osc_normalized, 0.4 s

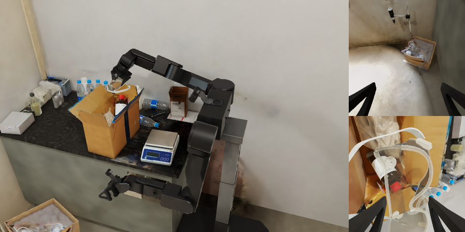R 756 -233 401, 47 -1 -88, 88 -7 47, 62. L 614 274 24, 84 11 -52, 3 -99 -16, 99. Base. Camera -107 1257 1301, 26 -78 -56, -95 -32 0

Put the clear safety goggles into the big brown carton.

[0.040, 0.321, -0.433, -0.134, 0.242, 0.021, -0.14, 0.000, 0.000, 0.000, 0.000, 0.000, 0.000, -0.98, 0.001, 0.001, 0.009]
